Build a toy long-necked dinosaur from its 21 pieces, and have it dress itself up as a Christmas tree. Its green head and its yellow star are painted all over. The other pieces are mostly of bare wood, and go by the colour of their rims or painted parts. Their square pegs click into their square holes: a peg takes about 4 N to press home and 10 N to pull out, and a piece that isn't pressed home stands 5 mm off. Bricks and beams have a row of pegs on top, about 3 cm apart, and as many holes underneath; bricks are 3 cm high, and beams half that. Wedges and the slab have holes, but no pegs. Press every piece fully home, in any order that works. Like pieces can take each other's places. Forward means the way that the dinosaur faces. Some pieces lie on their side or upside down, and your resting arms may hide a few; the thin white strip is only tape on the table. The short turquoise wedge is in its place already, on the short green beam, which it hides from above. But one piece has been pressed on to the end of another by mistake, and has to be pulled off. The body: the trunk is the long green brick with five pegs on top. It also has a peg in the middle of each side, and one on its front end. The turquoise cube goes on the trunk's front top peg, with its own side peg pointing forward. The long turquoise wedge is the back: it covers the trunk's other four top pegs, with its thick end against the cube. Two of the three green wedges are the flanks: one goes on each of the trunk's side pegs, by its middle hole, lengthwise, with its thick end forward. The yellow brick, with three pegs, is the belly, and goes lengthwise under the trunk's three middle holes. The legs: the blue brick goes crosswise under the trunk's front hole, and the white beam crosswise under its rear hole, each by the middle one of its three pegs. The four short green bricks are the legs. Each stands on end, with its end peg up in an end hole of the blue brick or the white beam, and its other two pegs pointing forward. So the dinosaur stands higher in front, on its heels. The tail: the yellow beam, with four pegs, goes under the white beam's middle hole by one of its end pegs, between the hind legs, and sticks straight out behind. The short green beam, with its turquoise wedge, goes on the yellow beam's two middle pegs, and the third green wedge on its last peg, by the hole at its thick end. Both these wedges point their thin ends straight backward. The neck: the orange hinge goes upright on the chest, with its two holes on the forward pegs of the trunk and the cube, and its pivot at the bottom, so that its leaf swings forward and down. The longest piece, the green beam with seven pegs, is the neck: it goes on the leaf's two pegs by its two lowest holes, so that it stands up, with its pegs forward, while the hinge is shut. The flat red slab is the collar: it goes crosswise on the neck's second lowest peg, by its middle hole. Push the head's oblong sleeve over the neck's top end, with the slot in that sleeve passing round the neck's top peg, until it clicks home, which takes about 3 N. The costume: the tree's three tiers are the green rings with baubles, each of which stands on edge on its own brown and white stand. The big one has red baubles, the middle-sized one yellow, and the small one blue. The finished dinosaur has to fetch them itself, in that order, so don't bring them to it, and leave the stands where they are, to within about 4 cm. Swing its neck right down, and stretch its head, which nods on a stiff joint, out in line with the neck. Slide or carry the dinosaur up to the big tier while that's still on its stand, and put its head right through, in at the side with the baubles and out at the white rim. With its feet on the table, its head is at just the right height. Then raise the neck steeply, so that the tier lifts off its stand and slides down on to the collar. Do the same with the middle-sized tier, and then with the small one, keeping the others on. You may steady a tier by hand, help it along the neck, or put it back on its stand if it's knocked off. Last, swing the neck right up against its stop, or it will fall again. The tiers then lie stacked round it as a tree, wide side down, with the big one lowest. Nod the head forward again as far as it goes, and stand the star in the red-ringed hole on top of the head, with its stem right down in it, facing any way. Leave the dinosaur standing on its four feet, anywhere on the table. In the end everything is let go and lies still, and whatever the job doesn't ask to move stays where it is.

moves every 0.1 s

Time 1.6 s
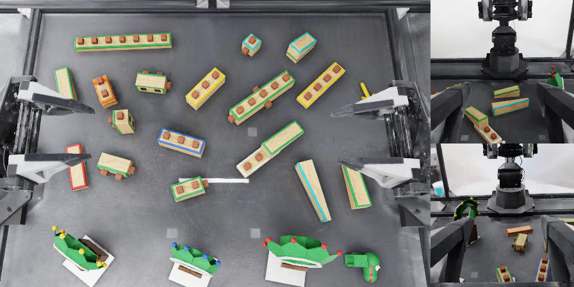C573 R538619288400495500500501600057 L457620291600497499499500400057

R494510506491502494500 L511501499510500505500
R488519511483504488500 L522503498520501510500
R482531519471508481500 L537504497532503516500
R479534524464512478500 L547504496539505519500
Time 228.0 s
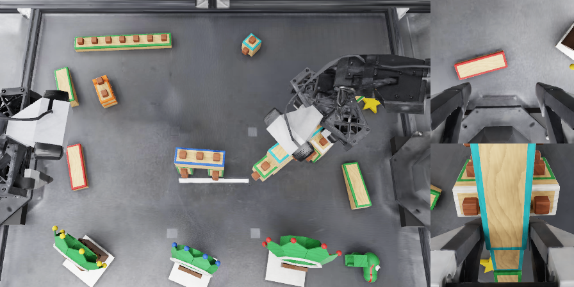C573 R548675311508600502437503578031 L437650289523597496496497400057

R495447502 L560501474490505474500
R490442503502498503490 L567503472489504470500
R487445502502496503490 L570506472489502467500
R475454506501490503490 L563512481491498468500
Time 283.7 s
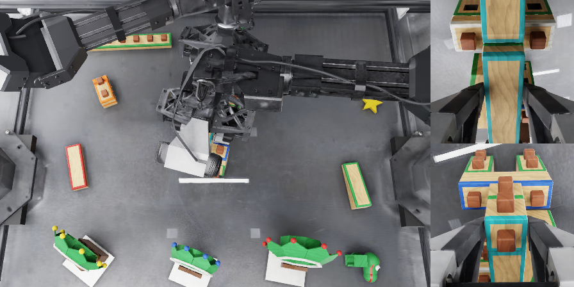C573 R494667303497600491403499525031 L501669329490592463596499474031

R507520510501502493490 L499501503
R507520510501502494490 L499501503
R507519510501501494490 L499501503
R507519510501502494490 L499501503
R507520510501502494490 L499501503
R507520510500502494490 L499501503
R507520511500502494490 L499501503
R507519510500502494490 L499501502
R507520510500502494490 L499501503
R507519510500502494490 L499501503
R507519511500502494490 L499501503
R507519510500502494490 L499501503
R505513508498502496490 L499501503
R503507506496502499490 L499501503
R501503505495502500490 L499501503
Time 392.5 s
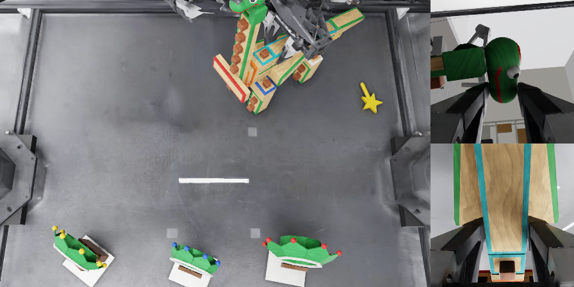C573 R528668345472594481557500418031 L508608331581495441492400497024

L501506501
L500507501
L501506501
L501505502
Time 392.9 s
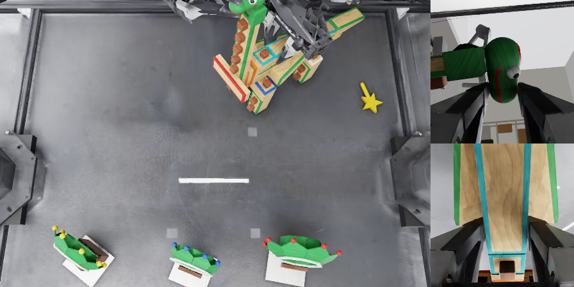C573 R528668345472594481557500418031 L508609331581495441492400497024

L501505502
L501505502
L501505502
L501505502
L501504501
L500503500
L500502501
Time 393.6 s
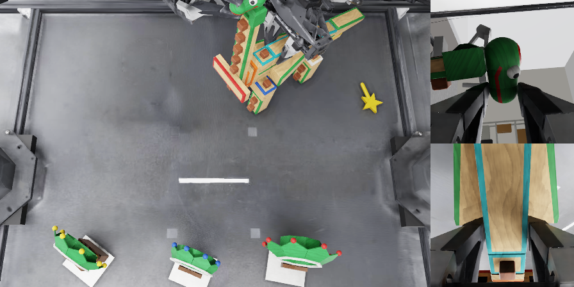C573 R528668345472594481557500418031 L508609331581495441493400498024

hold
hold
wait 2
L500503500
L500506500
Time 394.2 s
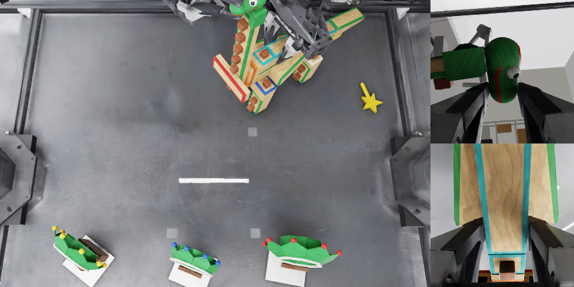C573 R528668345472594481557500418031 L508610331581495441493400498024

L500507499
L500508499
L500508499
L500508499500500501490
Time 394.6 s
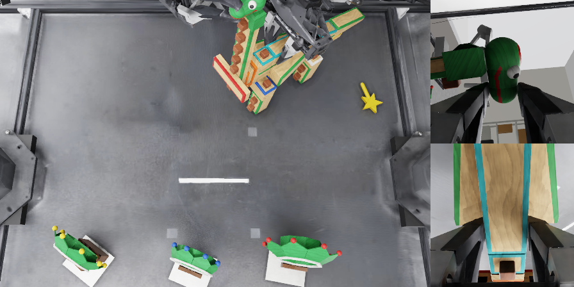C573 R528668345472594481557500418031 L508612331581495441492400497024

L500511499501500503490
L500512499502501504490
L500511499502501504490
L500511500501501504490
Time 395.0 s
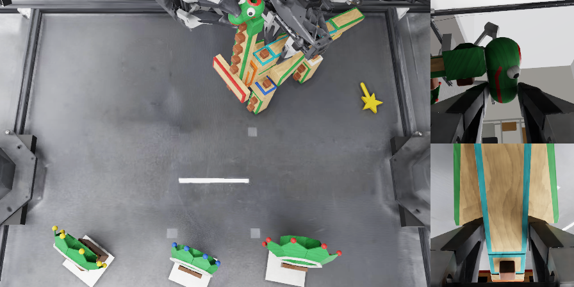C573 R528668345472594481557500418031 L508615331580498441494400496024

L500510500501500503490
L500512499501500503490
L500515499501501504490
L500517498501501505490
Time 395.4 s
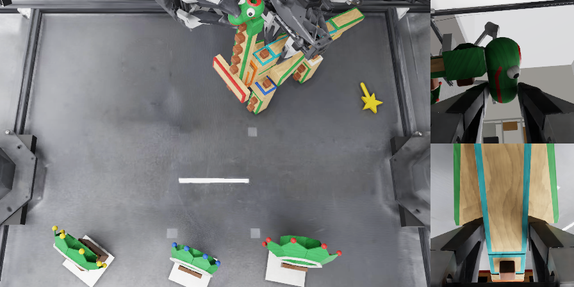C573 R528668345473594481557500418031 L508615330580498440494400495024

L499518498502501505490
L499521498503501506490
L500523498503501507490
L499525498502501508490
